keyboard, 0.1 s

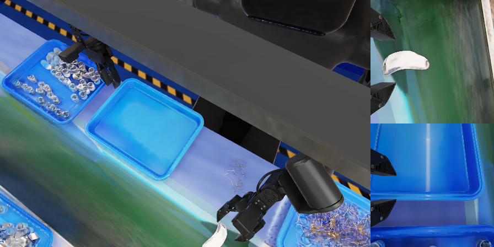R -285 792 533, 15 93 -34, -81 31 50, 40. L 134 831 18, -41 83 -38, -68 0 73, 71. Camera 867, 0 91 42, 100 0 0

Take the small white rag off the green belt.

R> f3 L> f1 s3 x1
